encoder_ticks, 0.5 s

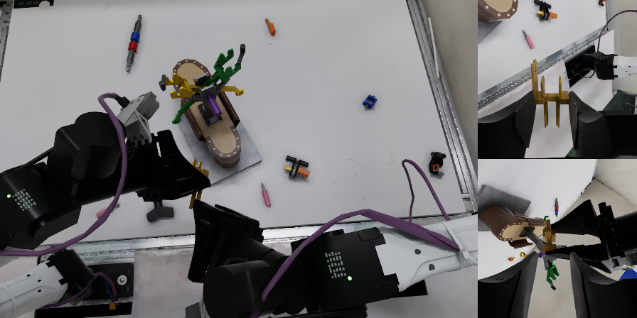R joints 97 71 69 -45 32 -77, 78 19 263, 45 64 -62, 11 65 75, 38. L joints -50 57 57 -38 11 -52, 140 40 238, 35 -72 -59, -22 -68 70, 39. Camera -30 -28 804, 33 -1 -94, -7 -100 -1
3154,2856,2830,1535,2409,1173,38,1480,2697,2698,1620,2177,1457,39

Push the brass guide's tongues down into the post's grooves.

3151,2861,2828,1527,2410,1167,39,1481,2702,2689,1626,2180,1459,0
